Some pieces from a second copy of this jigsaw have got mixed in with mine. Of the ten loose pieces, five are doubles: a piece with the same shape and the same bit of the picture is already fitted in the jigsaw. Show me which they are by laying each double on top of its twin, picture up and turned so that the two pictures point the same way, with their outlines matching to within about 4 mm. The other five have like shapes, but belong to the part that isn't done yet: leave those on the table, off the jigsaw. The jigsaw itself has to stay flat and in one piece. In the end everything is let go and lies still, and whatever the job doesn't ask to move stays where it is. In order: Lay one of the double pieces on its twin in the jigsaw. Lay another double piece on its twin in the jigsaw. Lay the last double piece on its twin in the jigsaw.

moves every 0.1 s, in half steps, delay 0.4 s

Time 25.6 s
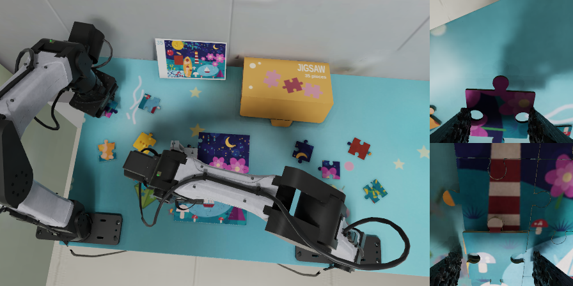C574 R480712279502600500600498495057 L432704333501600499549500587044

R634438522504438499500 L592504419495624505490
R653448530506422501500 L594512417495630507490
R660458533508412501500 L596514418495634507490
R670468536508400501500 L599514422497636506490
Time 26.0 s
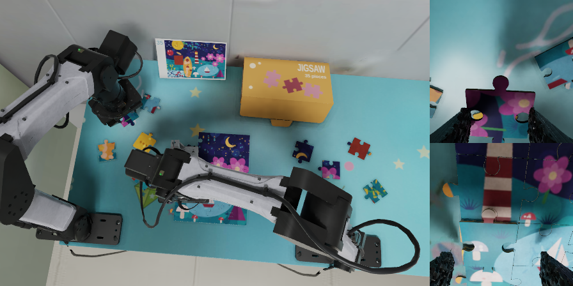C574 R484708279502600500600498501067 L447700325501600500585499553044

R669472540510394503500 L602514430497636506490
R671480544512388502500 L605518438499634506490
R671486542514384500500 L603524440499630508490
R667492540514384498500 L595528443499624508490
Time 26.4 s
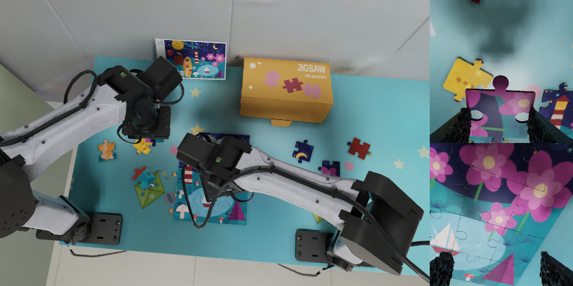C574 R510703282503600499595497531068 L465699311500600500599500489044

R660498537514384496500 L592530447499620508490
R648506535514388496500 L579536455499610506490
R639512532513390494500 L571540458499602506490
R611520528514400496500 L552548469501586506490
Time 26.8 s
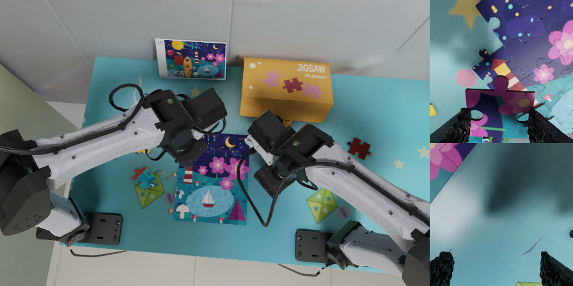C574 R539702287501600501574498567068 L484699300499600501570501428044

R584526527514410496500 L543554478501574506490
R544522524514432496500 L527550490501550504490
R515516522512452498500 L524546501500530500490
R500506518510470499500 L521534507501516496490
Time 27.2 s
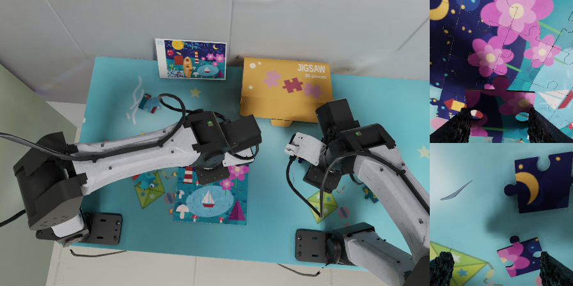C574 R564705291501600502543498590068 L497702291499600502523502403044

R500500514508482501500 L519530506501510496490
R500496512506488501500 L517530504500508498490
R499496508506492501500 L513530504
R499496506504494501500 L512530502
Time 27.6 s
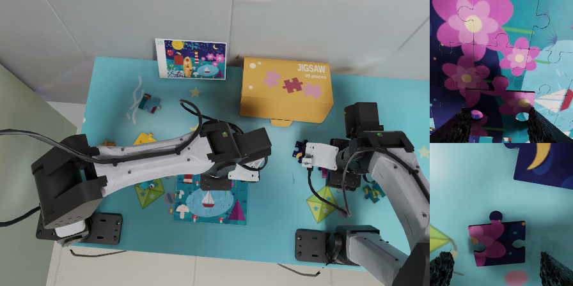C574 R572709293501600505516495599068 L499706288496600502499502400044

R499496504504496501500 L512528502
R499496504 L512528502
R499496504504496501500 L512528502
R499496504 L512528502
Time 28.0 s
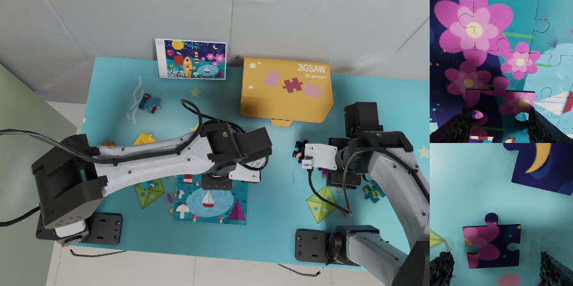C574 R572709294501600507512493599068 L499706289497600502497502400044

R499496504 L512528502
R499496504 L510524503
R501496504 L508514503
R499496504 L504506501
R498496502 L502506500
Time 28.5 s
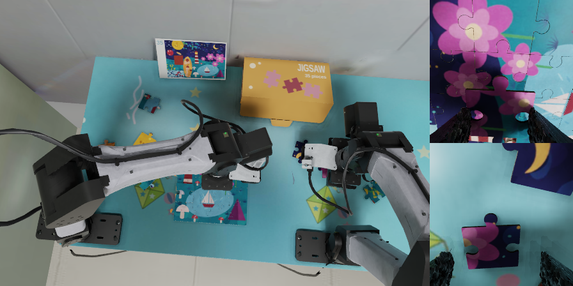C574 R572709294501600507512493599068 L500707289496600502496502400044

R498496502 L500504500
R498496502 L500504498
R498494502 L498504498
R498494502 L498506498
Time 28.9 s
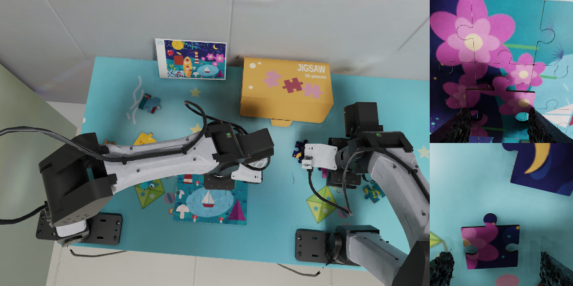C574 R572709294501600507511493599068 L501709289497600502495502400044

R498494502 L498504498
R499494504 L498506498
R498494502 L498506498
R499494504 L498504498
R499494504 L498504498
R498494502 L498504498
R498494502 L498504498
R501498504502494502500 L498504498
R503502504500492500500 L498506498
R502506500496494501500 L498504498
R502512498494496501500 L498504498
R501510496494498501500 L498504498
R501510496494498501500 L498504498
R501512494492498501500 L498504498
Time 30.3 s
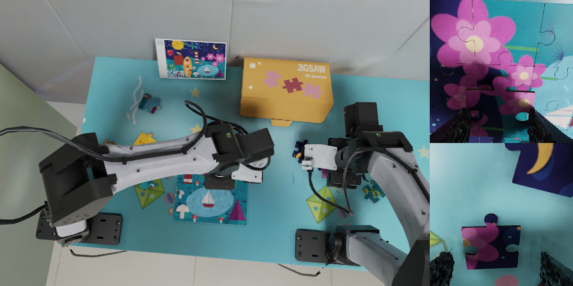C574 R572710294501600506509494599068 L501709289497600502495502400044

R501512492492498501500 L498504500
R501512492492498501500 L498504500
R500500500500500500500 L500500500
hold
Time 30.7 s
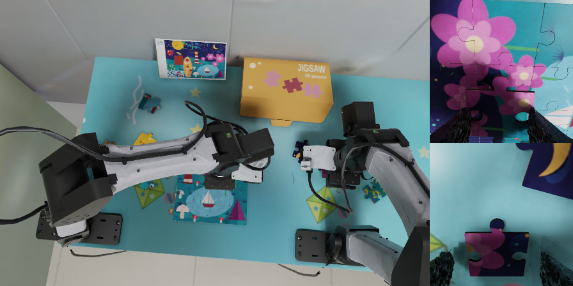C574 R572712293501600502508498600068 L501709289497600502495502400044

R500498500
R500496500
R502494498
R502492498
R502490498
R499490496
R499488496
R501486496
R501486496
R501486496500500500469 L506504497
R499486496500500500469 L510510497
R499486496500500500484 L513512494
R501486496500500500493 L513508494502500498490
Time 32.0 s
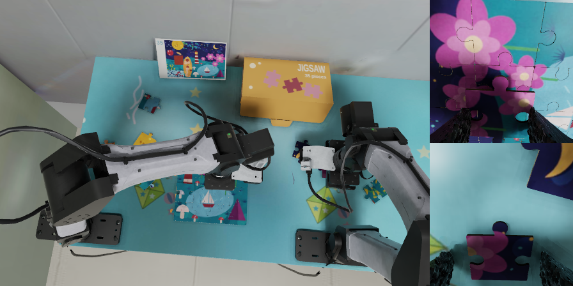C574 R572713293501600500508500600068 L501709289497600502495502400044

R501486496500500500493 L514508498
R501486496500500500493 L512508500503498494490
R501486496 L510512501
R501486496 L506516499
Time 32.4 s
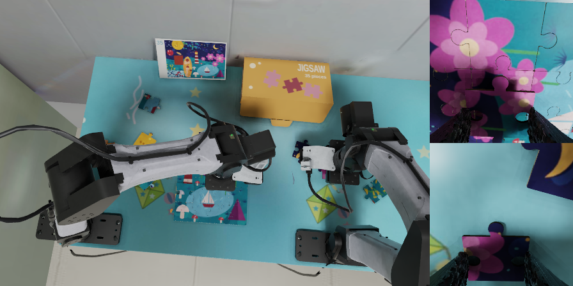C574 R572713293501600500508500600044 L501711289495600502494501400044

R499486496 L500516498
R499486496 L496516497
R501486496 L493516495
R501486496 L491516495
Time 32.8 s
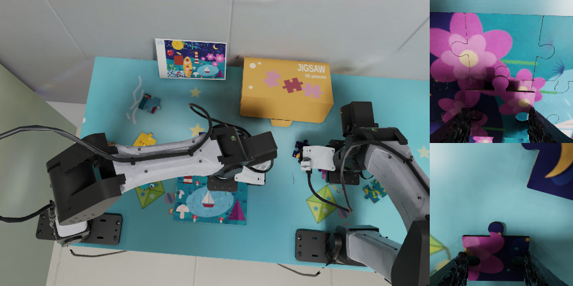C574 R572713293501600500508500600044 L503711289498600503494502400044

R501486496 L491516495
R501486496 L489516493
R501486496 L489516493
R499486496 L489514493
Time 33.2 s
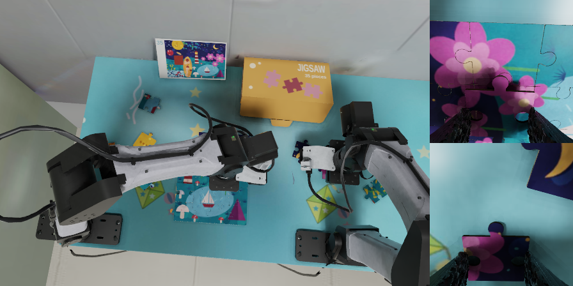C574 R572713293501600500508500600044 L504711289499600503494503400044

R499486496 L489514495
R501486496 L491514493
R501486496 L491514493
R501486496 L489514495
R501486496 L489514495
R501486496 L489514493
R499486496 L489514493
R499486496 L489514495
R501486496 L489514495
R501486496 L491514495
R501486496 L489514493
R501486496 L489514493
R501486496 L491514495
R499486496 L489514495
R499486496 L489514493
R501486496 L491514493
R501486496 L489514495
R501486496 L489502493
R501486496 L489490491
R501486496 L489496491
R501486496 L489502493
R499486496 L489502493
R499486496 L489508493
R499486496 L489514493
R502486498 L489514493
R502486498 L489514493
R500486498 L489514493
R500486498 L489514493
R500488500 L491510495
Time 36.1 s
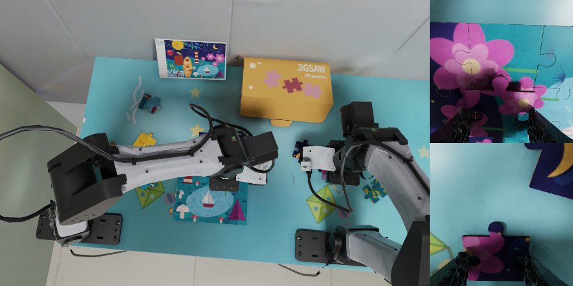C574 R572713292501600500508500600044 L504712289499600503494503400044

R502488500 L498504498
R500488500
R500488500
R500488500
R502488500
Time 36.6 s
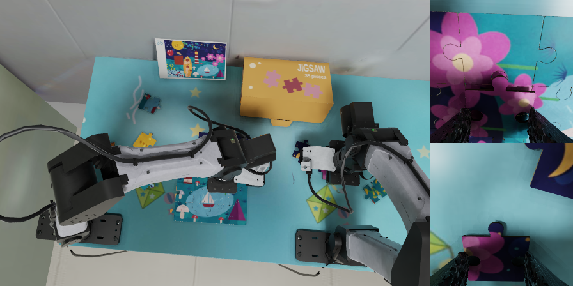C574 R572713292501600500508500600044 L503713288498600502494502400044

R500488500
R500488500
R500488502
R500488502
R500490502
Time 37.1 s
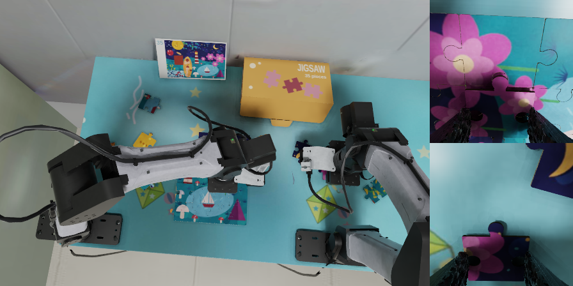C574 R572712292501600500508500600044 L503713288498600503495502400044

R501488504
R501490504
R501488504
R501488504
R501490504
R501490504
R501488504
R501490504
R501488504
R501488504
R501488504
R501480504 L500498500500500500515
R501472504 L500498500500500500515
R501464504 L500498500500500500511
R500464502
R500464500 L500470500
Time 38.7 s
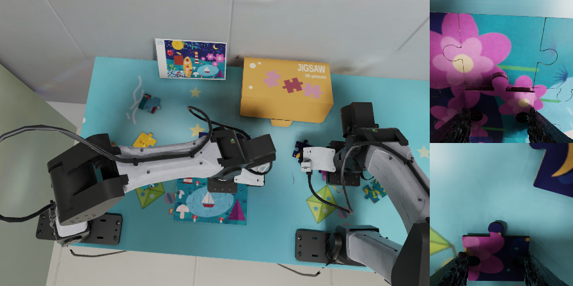C574 R572712292501600499508501600044 L503714288498600503495502400045

R502466498 L500444500
R476462501 L479434523500506500510
R450458505 L460426548500510498510
R413458510 L424432581502518498506
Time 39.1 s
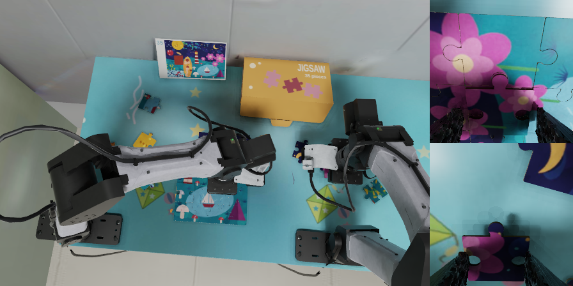C574 R572709292501600501508499600044 L503714288498600503495502400056

R390462511 L398444609502522500500
R372472511496510501490 L371464620501528504500
R364482512494516499490 L361478622499536506500
R359492515494518499490 L361490622499542506500
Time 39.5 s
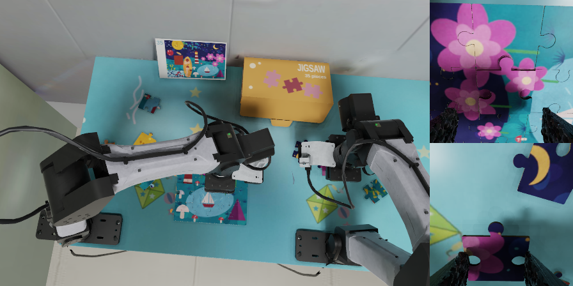C574 R567703294501600501505499600044 L501708292499600503493503400063

R355498519496518499490 L363494621501546504500
R363508518498518500490 L374502612500546502500
R371518517498518500490 L387510606500546500500
R399532516500516502490 L416528584500542500500
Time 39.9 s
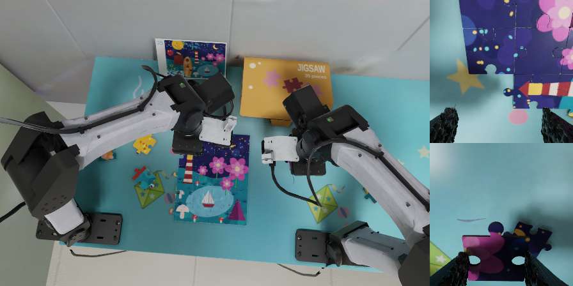C574 R545698296501600501500499600044 L482703313500600504488504401063

R420542517500514502490 L445544570502538498500
R450540515503512504490 L478540547502530498500
R464530515505508505490 L496530529503522496500
R474516516505506507490 L504518514501514496500
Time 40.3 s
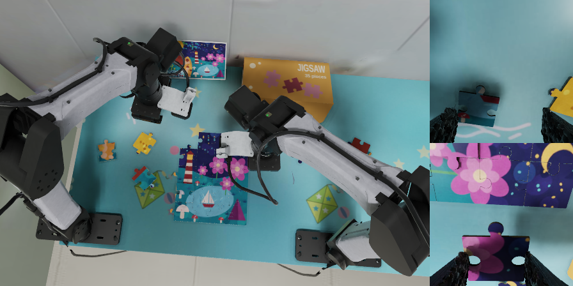C574 R525699298502600500502500600044 L463703330499600504477504403063

R478512513505504505490 L501514508500508498500
R483512508 L499512504498506498500
R483512506 L496512503
R485512506 L496512503
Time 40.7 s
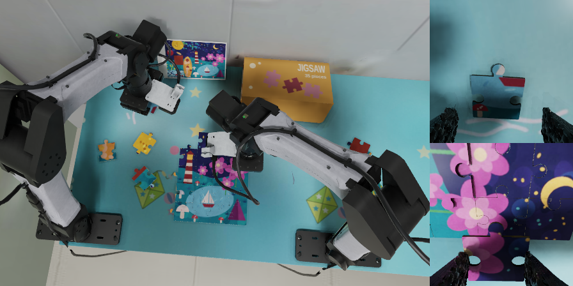C574 R518704299504600499507501600044 L456709338499600505464504407063

R485512506 L496512501
R485512506 L496512501
R485512506 L496512501
R485512506 L496512501
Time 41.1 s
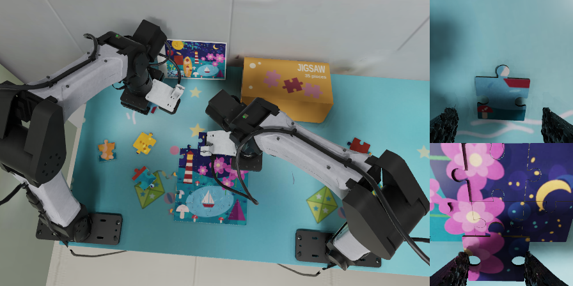C574 R517704300503600500508500600044 L456709339500600506462505408063

R485512506 L496512501
R487510506 L496512501
R490508503 L496510501
R494502503 L498508500
R496502503
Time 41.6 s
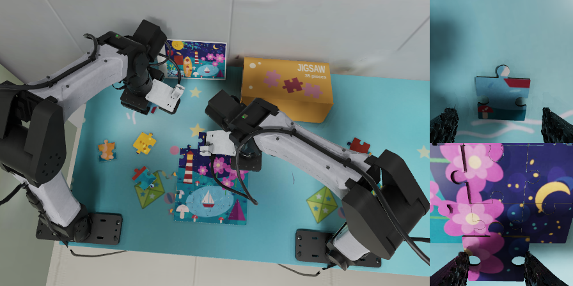C574 R517705300502600500508500600044 L456709339500600506462505408064

hold
hold
L504500497
hold
